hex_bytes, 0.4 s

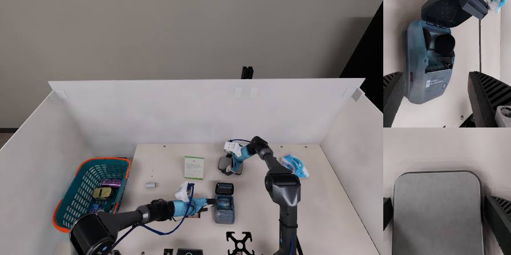R 166 910 617, -51 85 15, 33 3 94, 93. L 58 836 355, 78 55 30, 59 -81 -6, 64. Camera 1074, -2 71 70, 100 3 0

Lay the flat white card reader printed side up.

80380580080E8007E88198047FE7FE800800800514
